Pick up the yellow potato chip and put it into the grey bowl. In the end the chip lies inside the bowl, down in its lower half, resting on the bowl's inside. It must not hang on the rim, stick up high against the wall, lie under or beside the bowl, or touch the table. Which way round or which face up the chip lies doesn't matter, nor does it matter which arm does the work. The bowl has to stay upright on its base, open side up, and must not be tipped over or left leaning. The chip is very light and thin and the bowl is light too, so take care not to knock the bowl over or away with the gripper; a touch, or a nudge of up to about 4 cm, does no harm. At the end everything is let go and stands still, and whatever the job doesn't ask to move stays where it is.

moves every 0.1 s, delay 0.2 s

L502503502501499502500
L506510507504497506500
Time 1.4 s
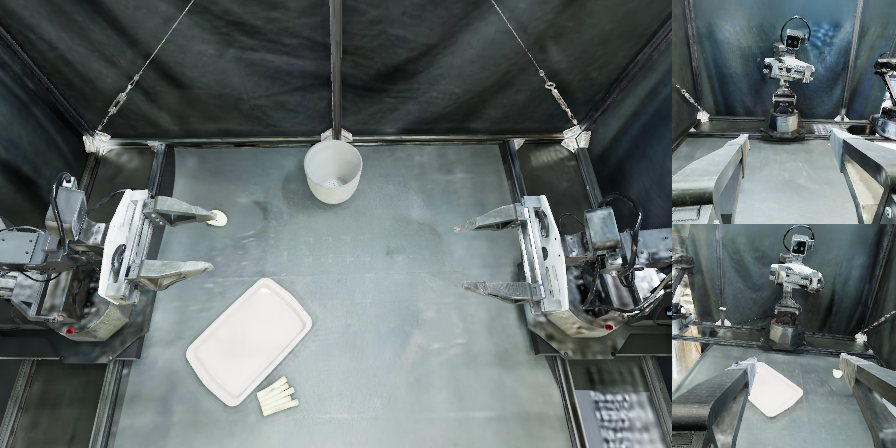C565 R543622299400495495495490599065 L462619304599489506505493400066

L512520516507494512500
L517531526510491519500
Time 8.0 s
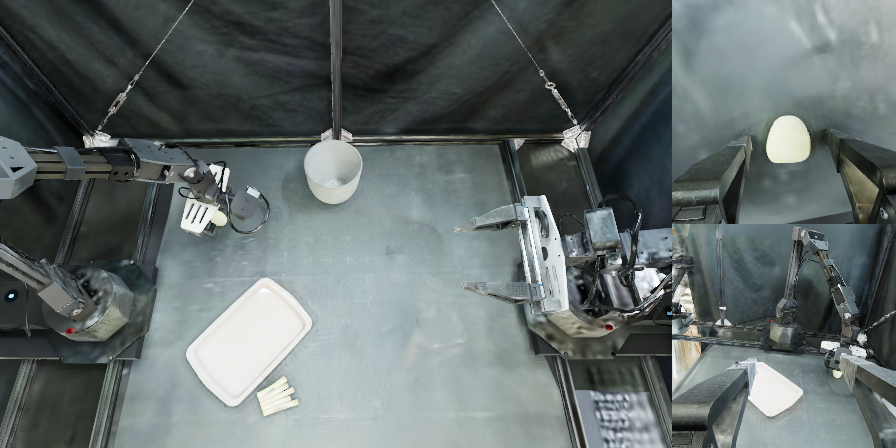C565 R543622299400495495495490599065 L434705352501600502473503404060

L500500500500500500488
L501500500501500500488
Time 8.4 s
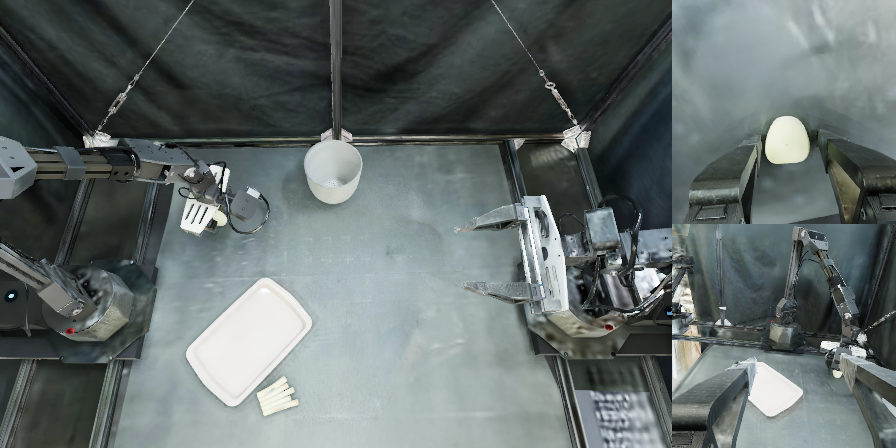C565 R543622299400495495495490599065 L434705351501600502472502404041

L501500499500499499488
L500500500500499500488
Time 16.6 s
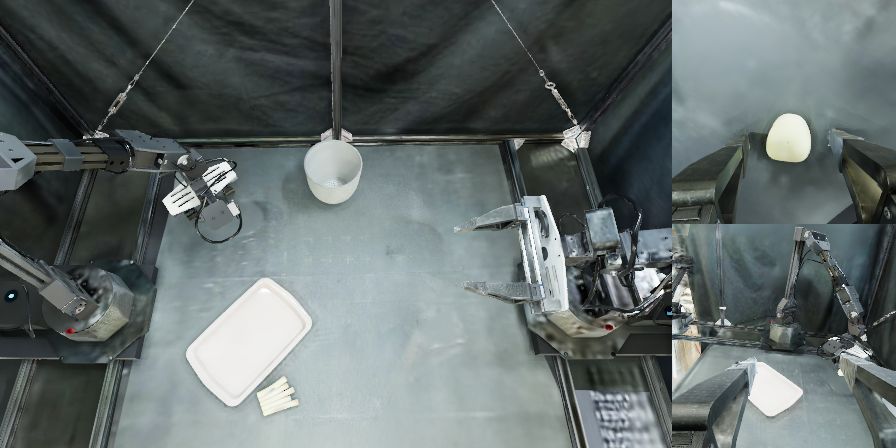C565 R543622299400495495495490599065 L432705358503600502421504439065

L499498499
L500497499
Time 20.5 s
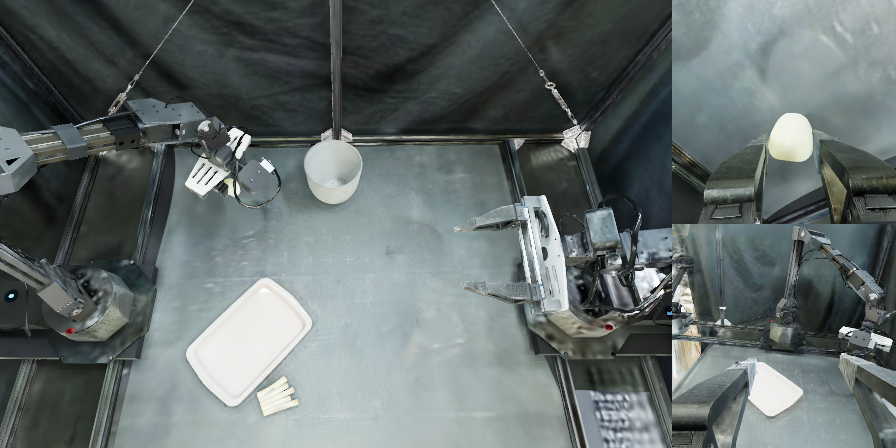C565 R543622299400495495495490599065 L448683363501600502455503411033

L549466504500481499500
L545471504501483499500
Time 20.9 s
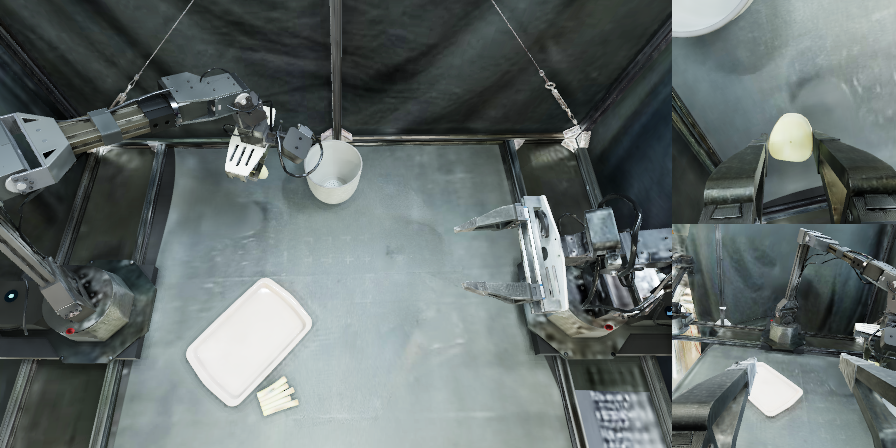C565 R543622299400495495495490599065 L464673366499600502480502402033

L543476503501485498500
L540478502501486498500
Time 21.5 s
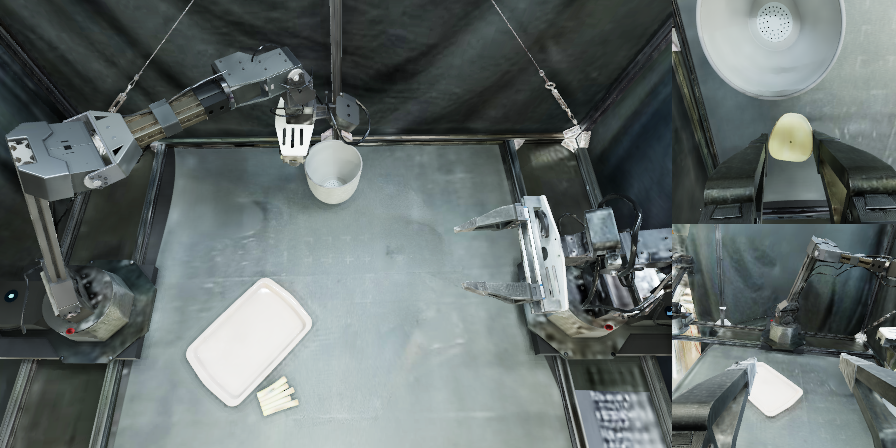C565 R543622299400495495495490599065 L483667370498600503508503400033

L521485498501493497500
L520486499501493497500
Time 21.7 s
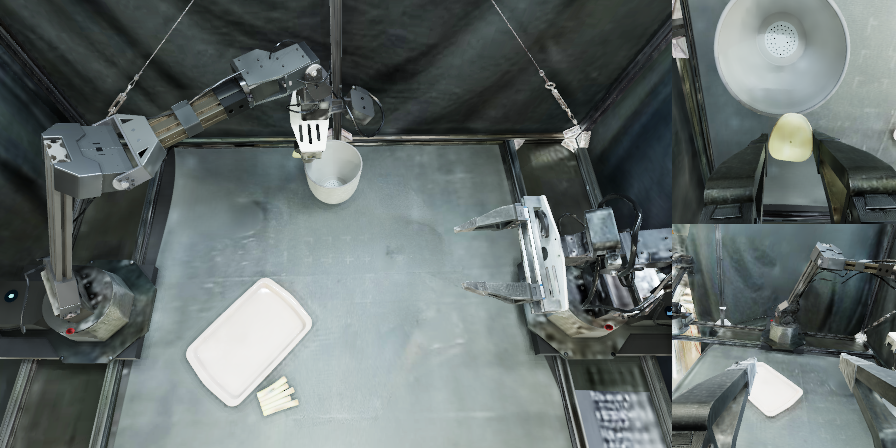C565 R543622299400495495495490599065 L488666371497600502514503401033

L519486499501493497500
L517486497501495497500
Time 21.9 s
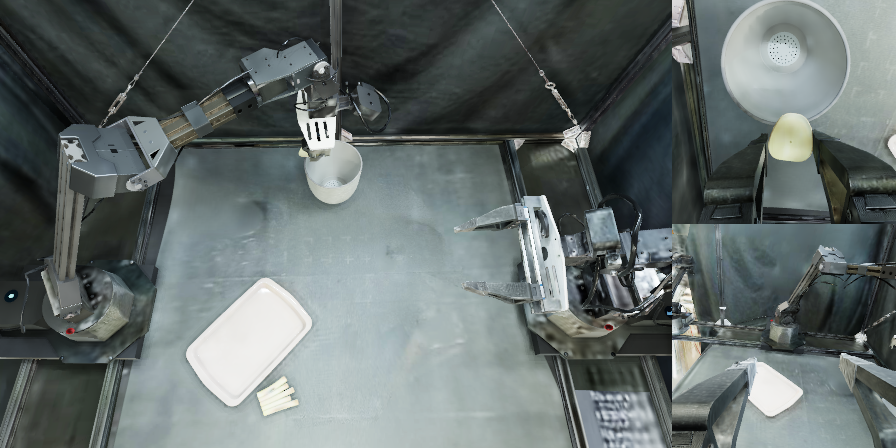C565 R543622299400495495495490599065 L490666372498600502518503402033

L515485497502496497500
L514486496502496497500
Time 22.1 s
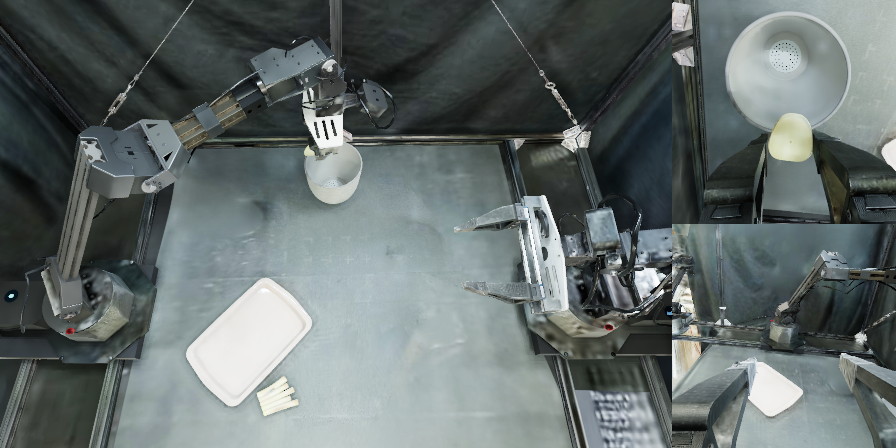C565 R543622299400495495495490599065 L493666373497600502523502403033

L513486496501496497500
L512486497501496497500
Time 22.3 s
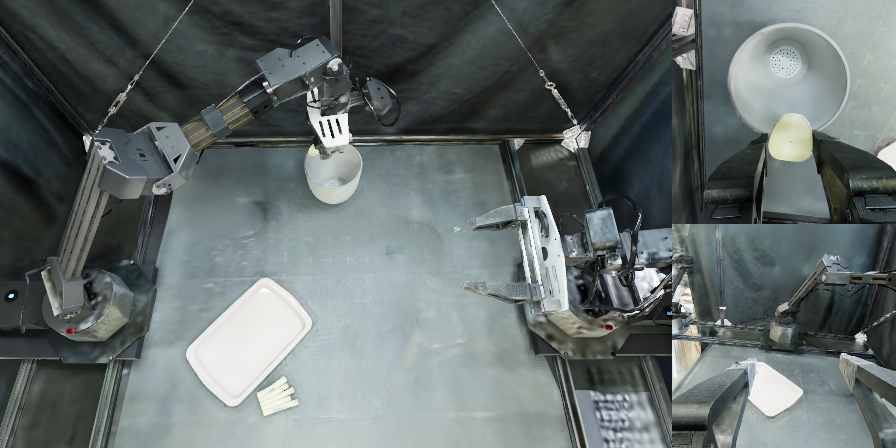C565 R543622299400495495495490599065 L494666373497600502525502403033

L511486497501496498500
L509486496502498497500
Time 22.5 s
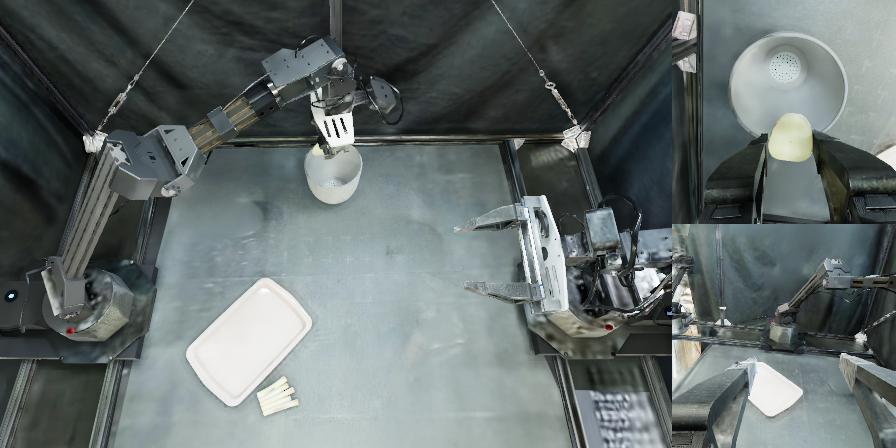C565 R543622299400495495495490599065 L496666373497600502528502404033

L505486495502499497500
L505486495502500497500
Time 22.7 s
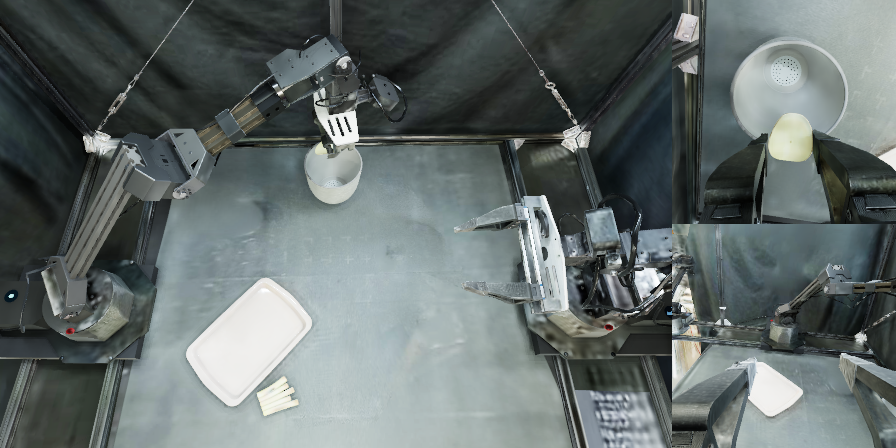C565 R543622299400495495495490599065 L497666373497600501530502404033

L503485496502500497500
L503485495501500497500
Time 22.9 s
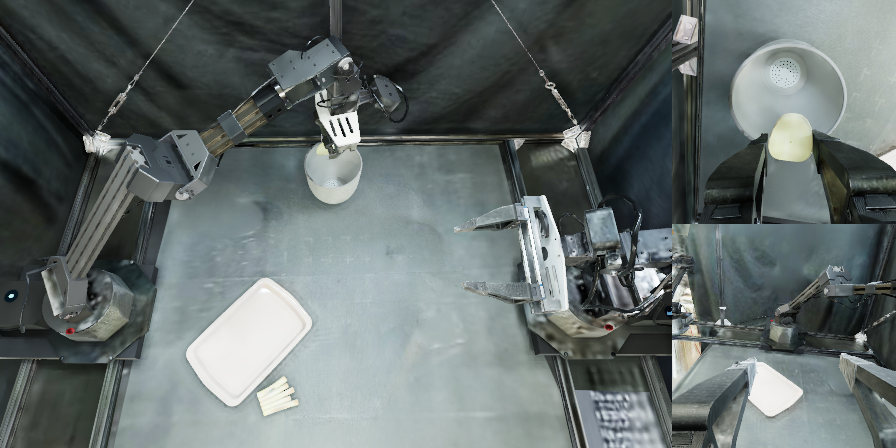C565 R543622299400495495495490599065 L498666373497600502529502404033

L503485495501500497500
L503485496502500497500
L503485496502500497500
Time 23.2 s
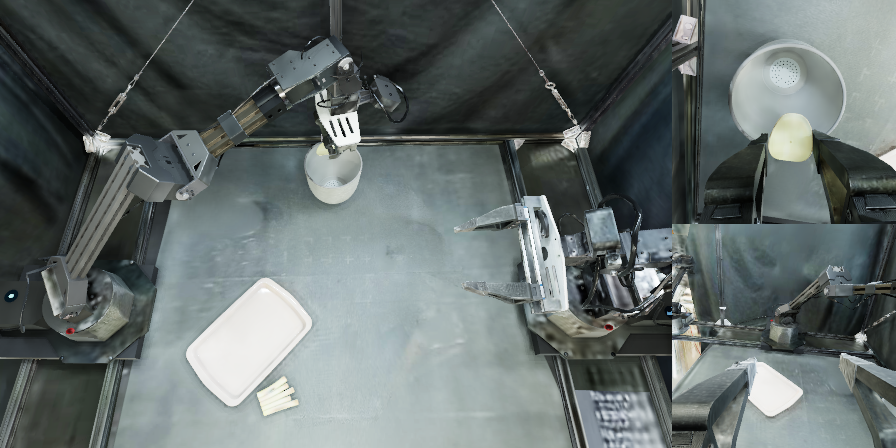C565 R543622299400495495495490599065 L498666373497600502529502404033

L503485496502500497500
L502485496502500497500
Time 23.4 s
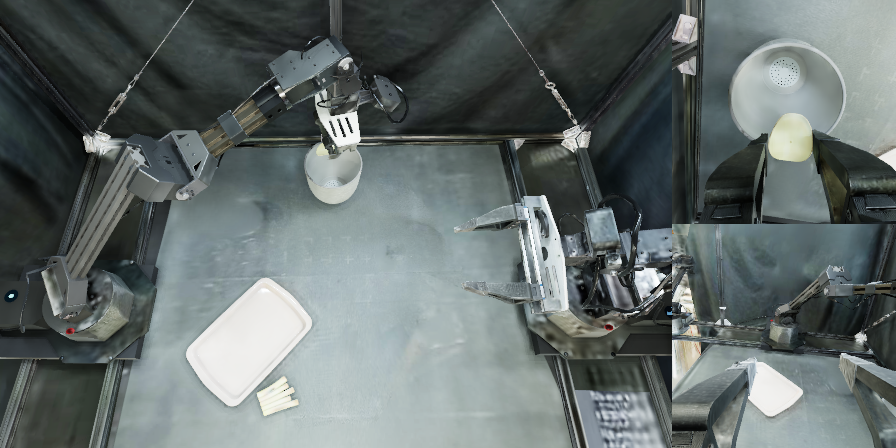C565 R543622299400495495495490599065 L498666373497600502529502404033

L502485495
L502484496501500497500
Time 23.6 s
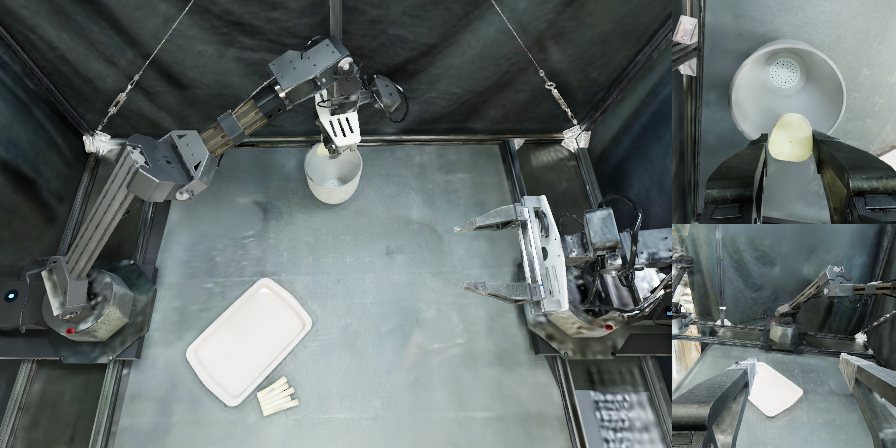C565 R543622299400495495495490599065 L498667373497600502529502404033

L502481496502500497500
L503481496502500497500
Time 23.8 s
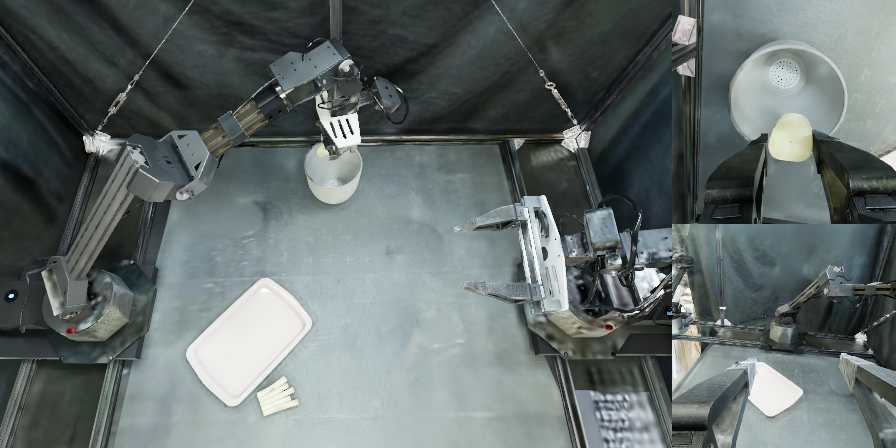C565 R543622299400495495495490599065 L498667373497600502529502404033

L503483496502500497500
L503484496502500497500
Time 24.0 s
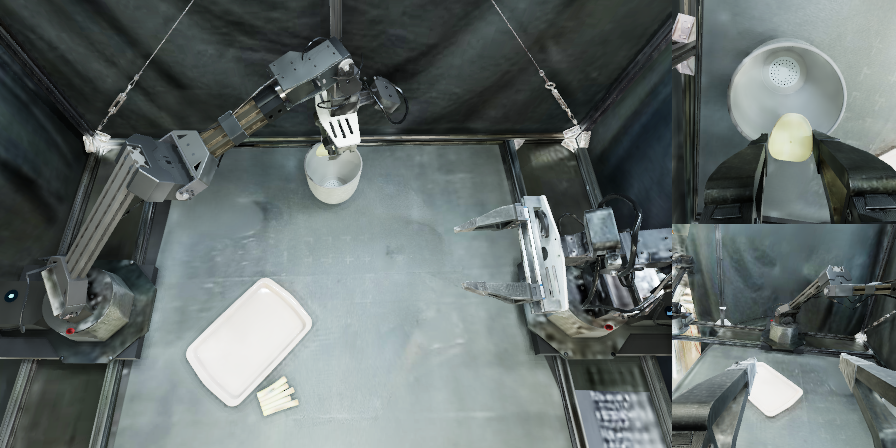C565 R543622299400495495495490599065 L498666373497600502529502404033

L503486496502500497500
L503486496502500497500
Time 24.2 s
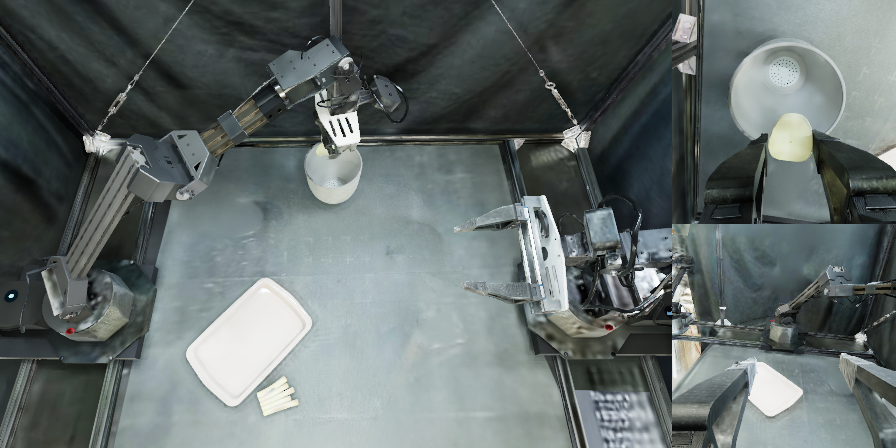C565 R543622299400495495495490599065 L498666373497600502529502404033

L503485495501500497500
L502484495501500497500
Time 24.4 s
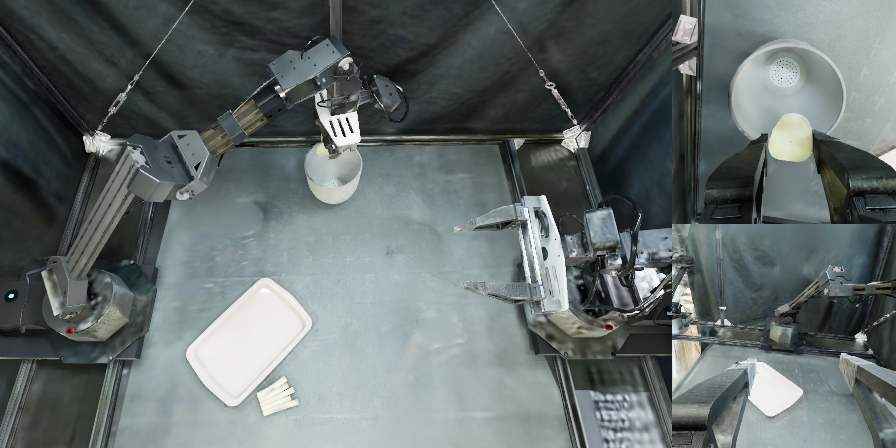C565 R543622299400495495495490599065 L498667373497600502529502404033

L503483496502500497500
L503484495502500497500
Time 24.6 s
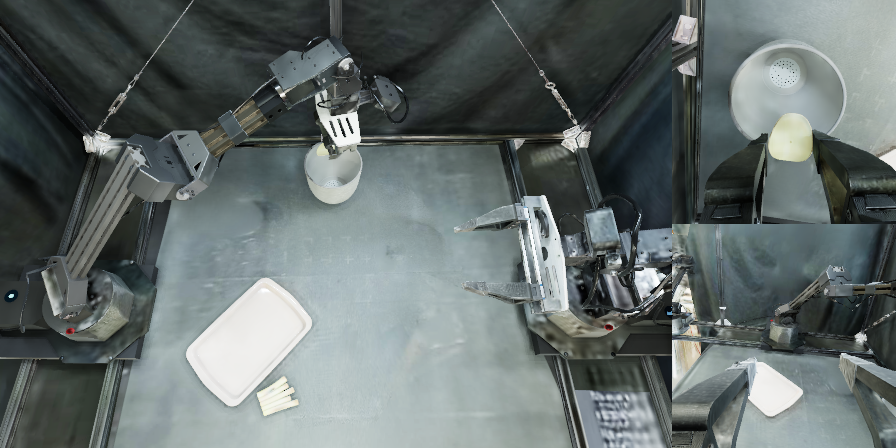C565 R543622299400495495495490599065 L498667373497600502529502404033

L503484496502500497500
L503485496502500497500
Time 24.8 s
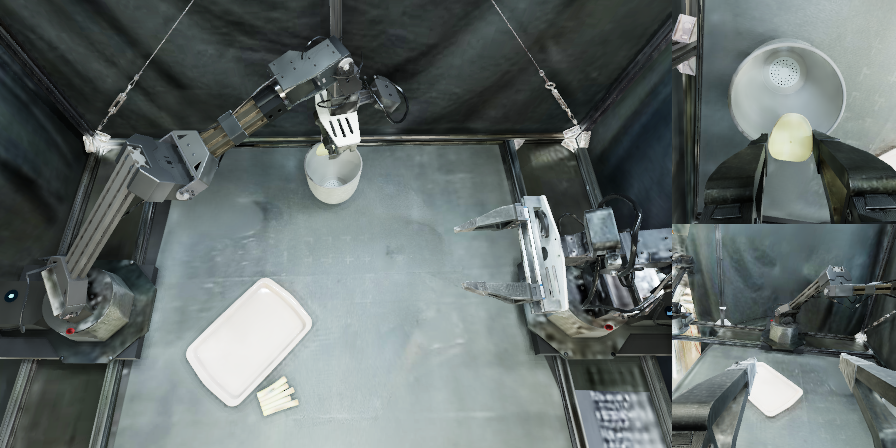C565 R543622299400495495495490599065 L498666373497600502529502404033

L503485495501500497500
L503495495503500495500
L504506494505500492500
L506512495506500489500
L506514495506500489500
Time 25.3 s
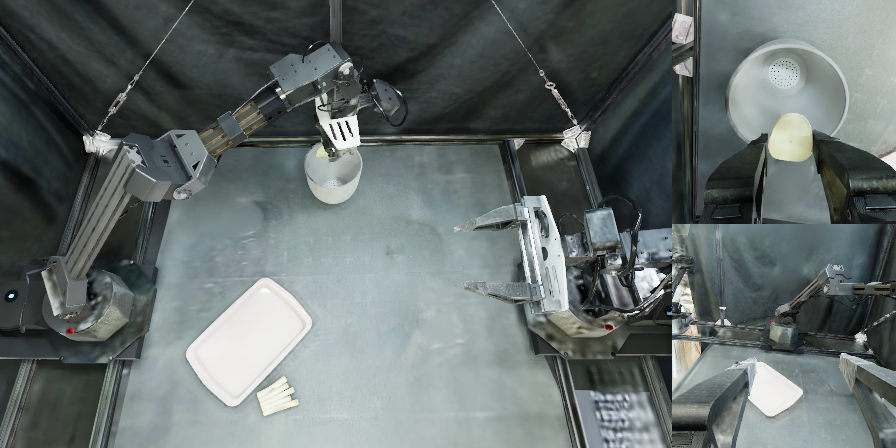C565 R543622299400495495495490599065 L498672373498600502529503404033

L506518495505500491500
L506519497504500493500
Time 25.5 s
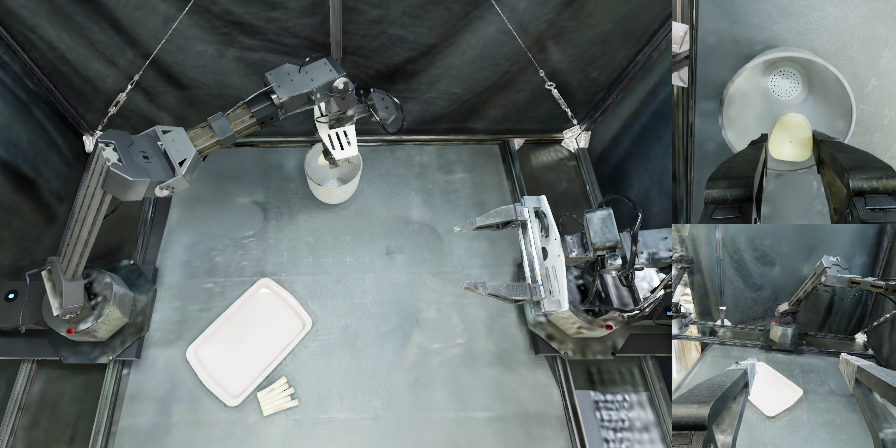C565 R543622299400495495495490599065 L498678373503600505529504404033

L507513497503500495500
L507509497503500496500
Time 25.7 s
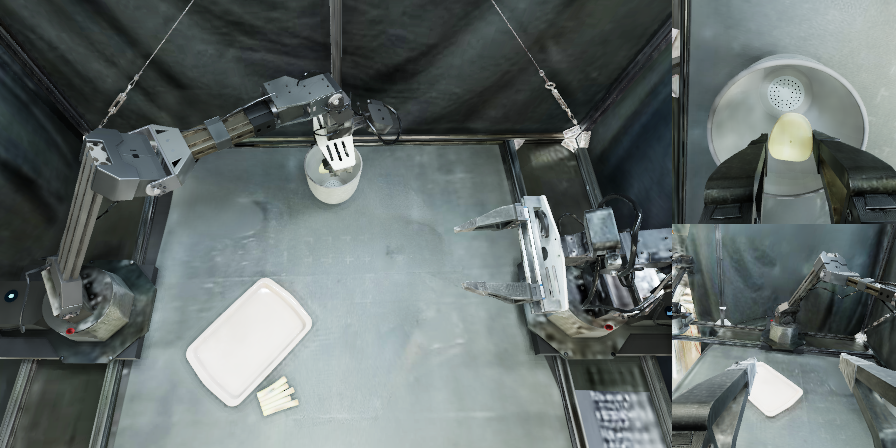C565 R543622299400495495495490599065 L498685373505600506529504405033

L506507497502500497500
L506508497501500497500
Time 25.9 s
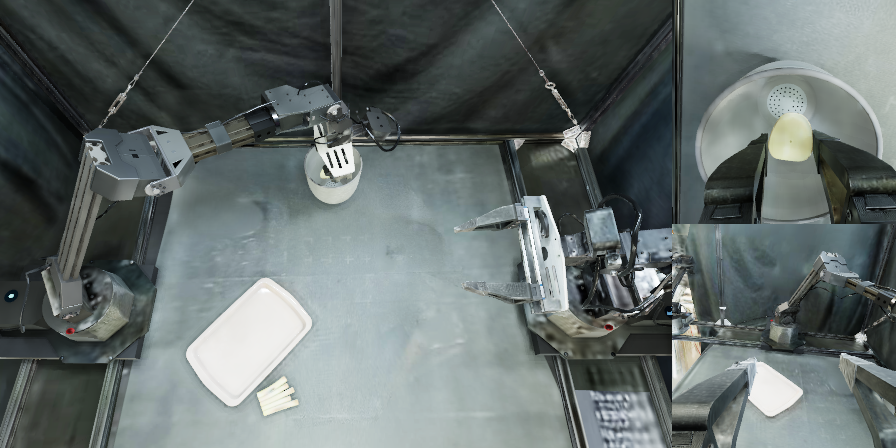C565 R543622299400495495495490599065 L499688373507599508530505405033

L505508497
L505507497
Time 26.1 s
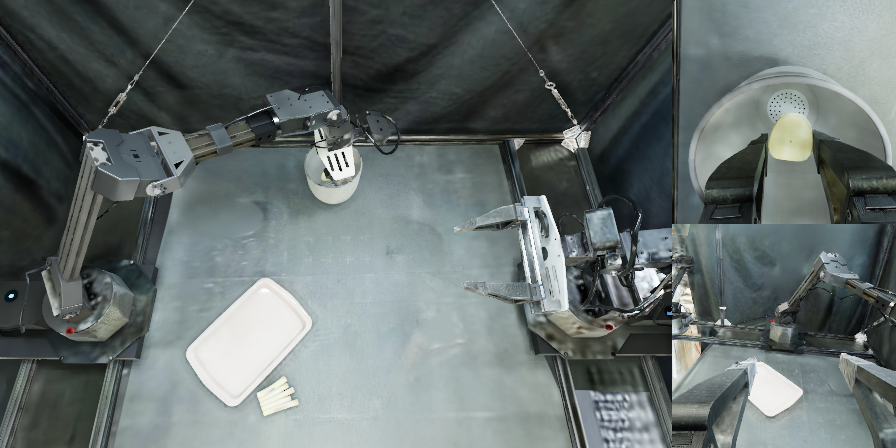C565 R543622299400495495495490599065 L499691373507599508530505405033

L504500497
L504494497
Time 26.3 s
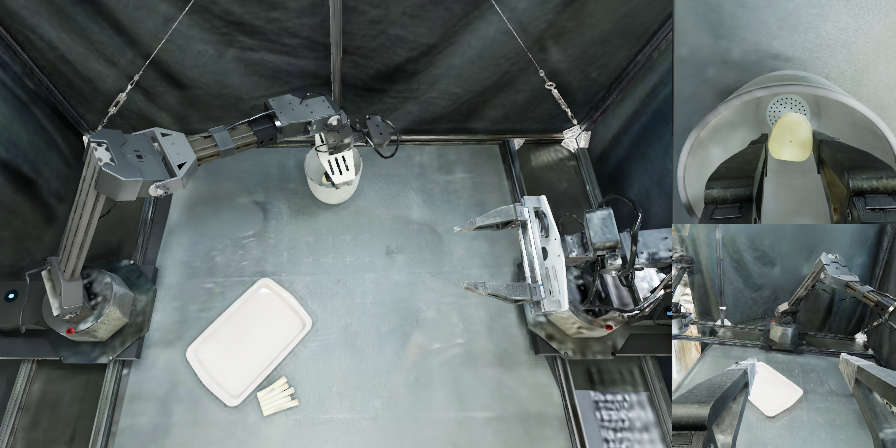C565 R543622299400495495495490599065 L500694373507599508529505405033

L504491497501500498514
L504490497501500498508
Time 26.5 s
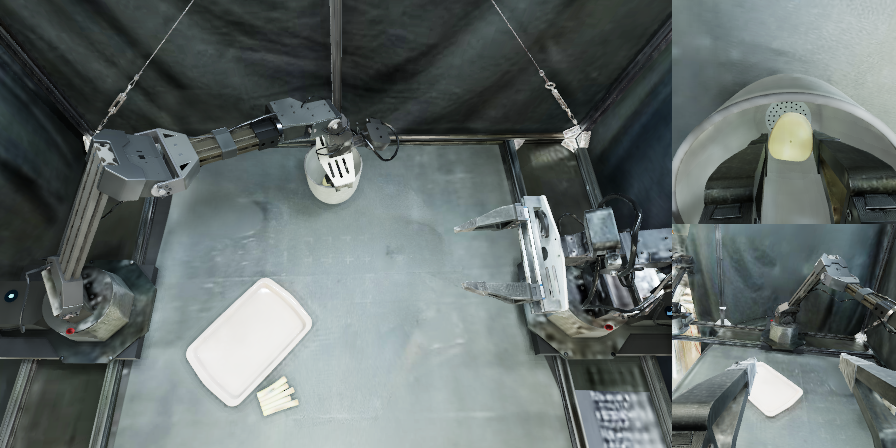C565 R543622299400495495495490599065 L500695373507599508529505405033

L504489497
L504489497
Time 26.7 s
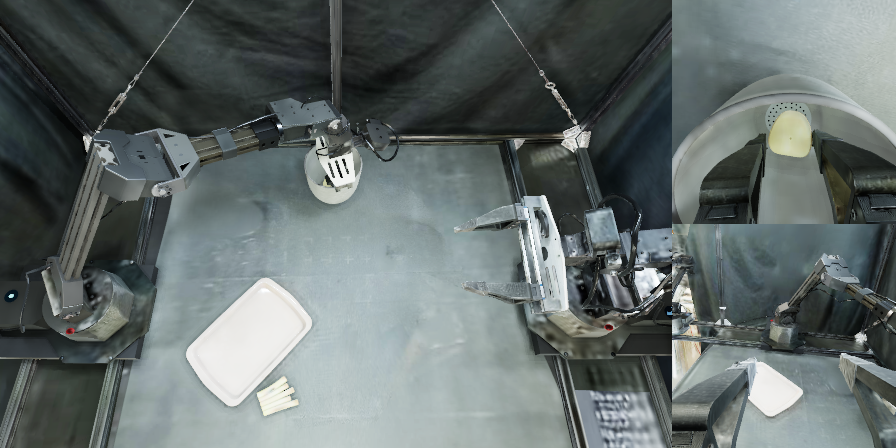C565 R543622299400495495495490599065 L500695373507599508529505405043

L503490497
L504489497
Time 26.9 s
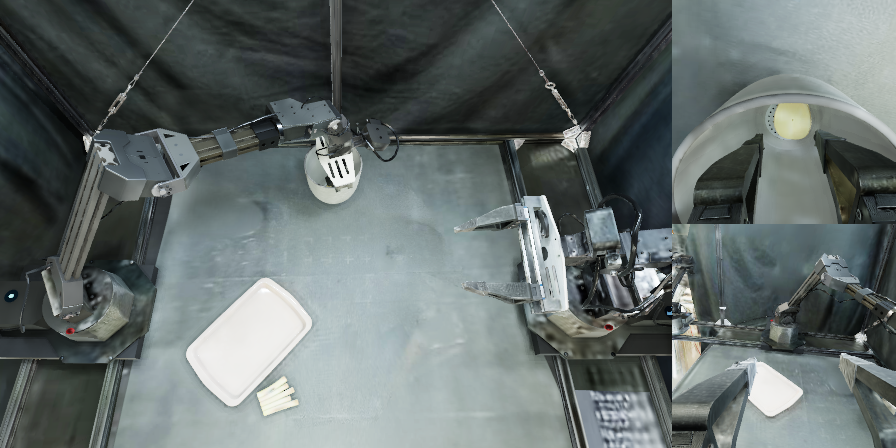C565 R543622299400495495495490599065 L500695373507599508529505405041

L504489497
L503480496
L503470496
L502450497
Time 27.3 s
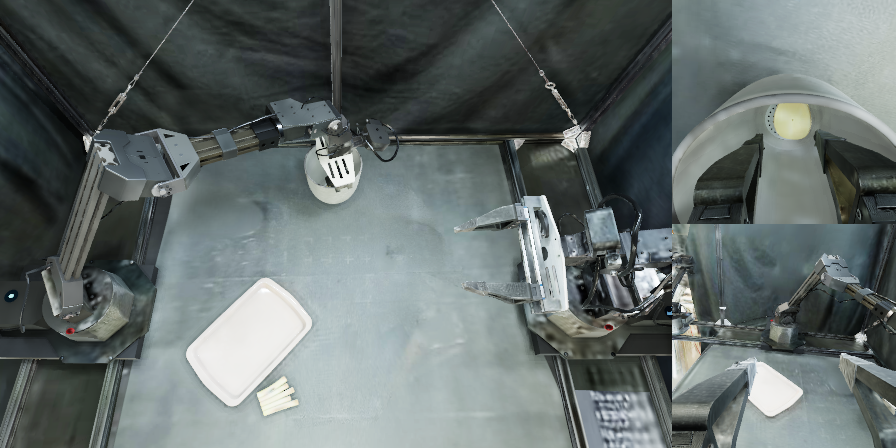C565 R543622299400495495495490599065 L499696373507599508529505405041

L505432497502500496500
L505422497503500495524
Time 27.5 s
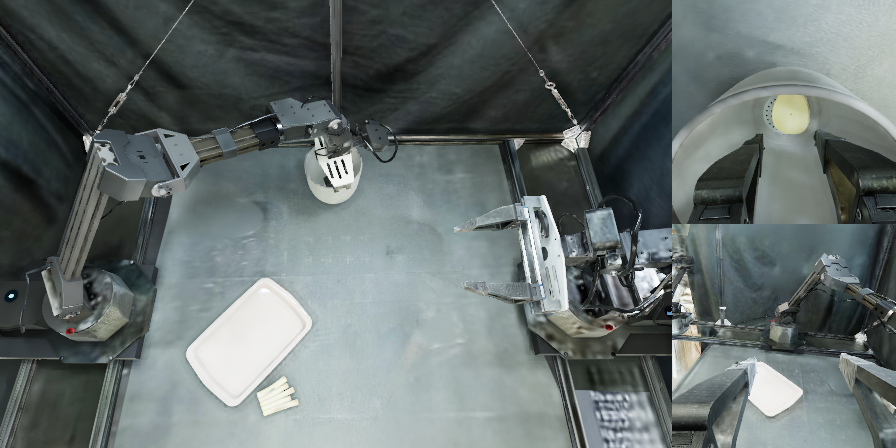C565 R543622299400495495495490599065 L498693372505600506529505405041

L504422496502500496524
L503423496502500496514
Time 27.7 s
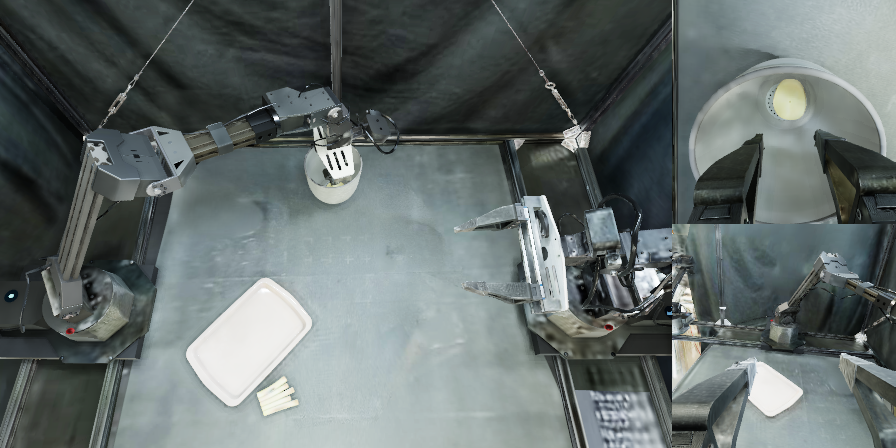C565 R543622299400495495495490599065 L498686373505600507529505405046

L501424496502500496500
L501444496502500496500
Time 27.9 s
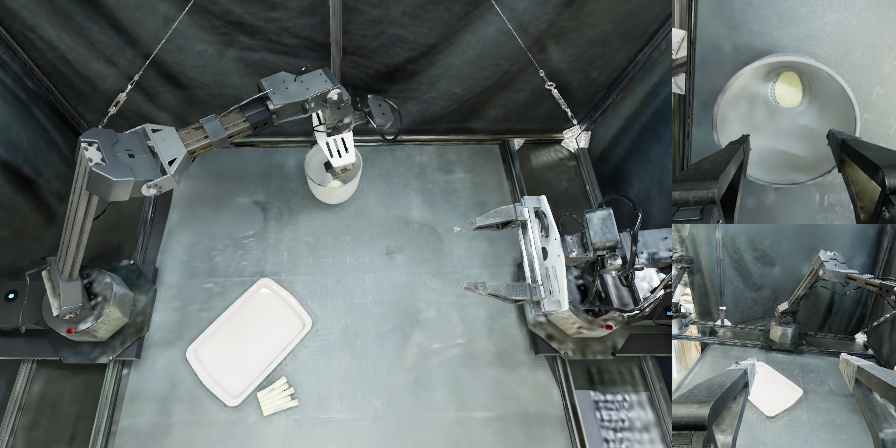C565 R543622299400495495495490599065 L498673372505600507529505405065

L502465496502500496500
L503480496502500497500
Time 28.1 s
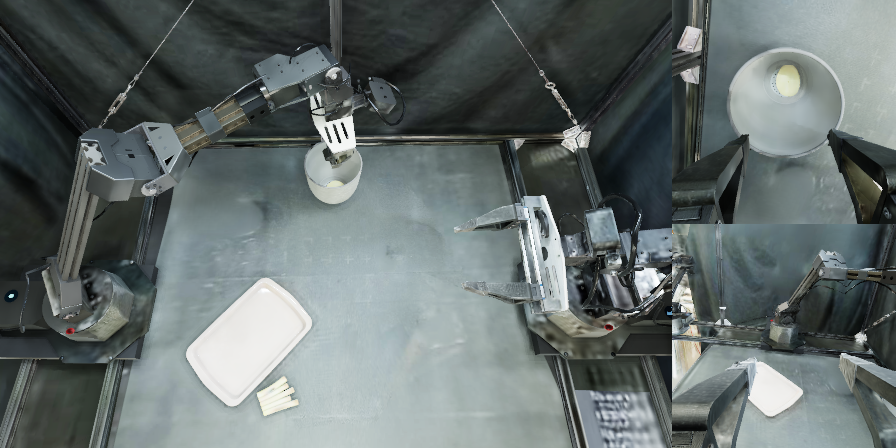C565 R543622299400495495495490599065 L498663372506600507530505405065

L503483497502500497500
L503484497502500497500
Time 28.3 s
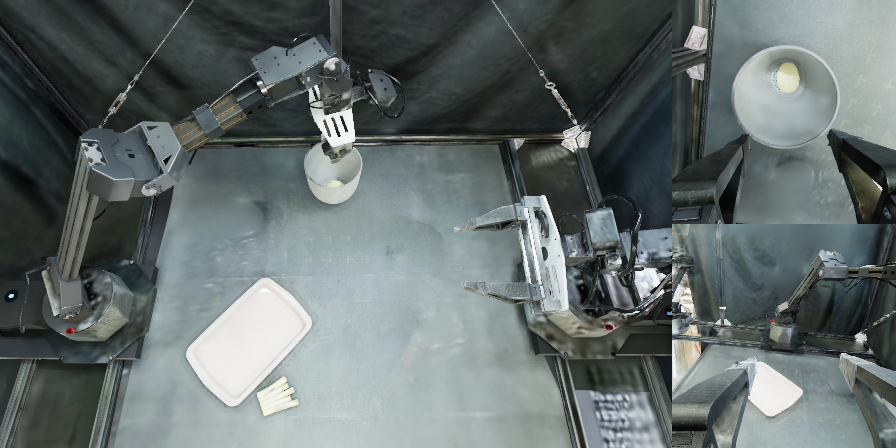C565 R543622299400495495495490599065 L498662372506600507530505405065

L503485497502500497500
L503485497502500497500
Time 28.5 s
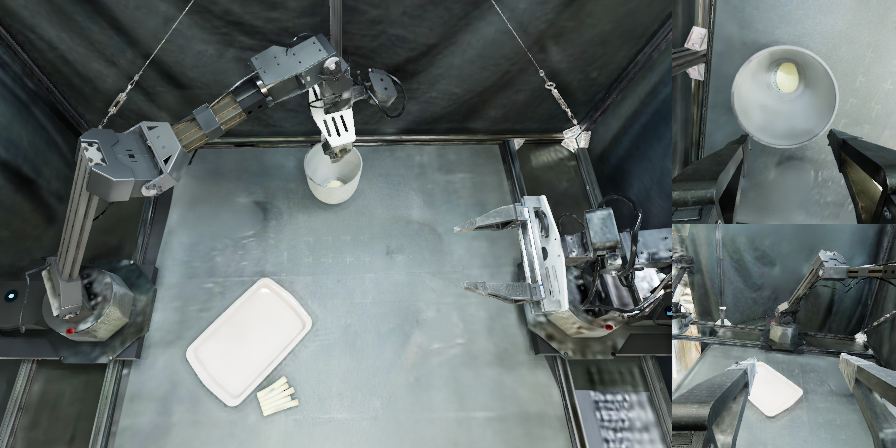C565 R543622299400495495495490599065 L498662372506600507530505405065

L503486497501500497500
L503486497501500497500
L502486498502500497500
L503486498502500497500
